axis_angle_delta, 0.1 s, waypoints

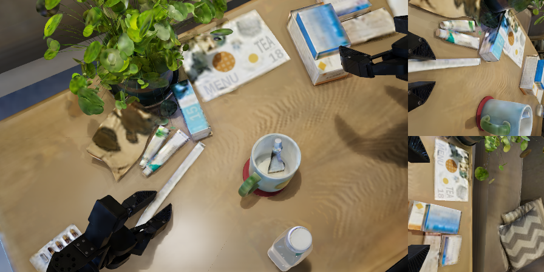R 429 -385 222, 76 2 -64, 3 -100 0, 108. L 392 38 18, 28 -77 -57, -94 -35 1, 34. Camera 161 68 882, 33 -18 -92, -48 -88 0

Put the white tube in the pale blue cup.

right position: 0.0 0.0 0.0; rotation: 0.04 -0.39 0.92 0.7; gripper: 10.7
left position: 0.4 0.0 1.4; rotation: 0.44 -0.72 -0.53 0.9; gripper: 3.5
